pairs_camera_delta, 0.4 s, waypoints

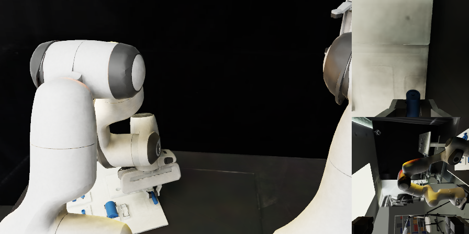R 370 -197 795, -92 29 -25, 10 82 57, 78. L -78 259 1141, 9 94 34, 93 -20 29, 13. Camera 880, 0 -84 -54

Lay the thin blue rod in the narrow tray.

R: position x=+0 y=+0 z=+0 | L: position x=-77 y=-4 z=-38 rotation rx=+10.2 ry=-7.9 rz=+11.4 grip=-13
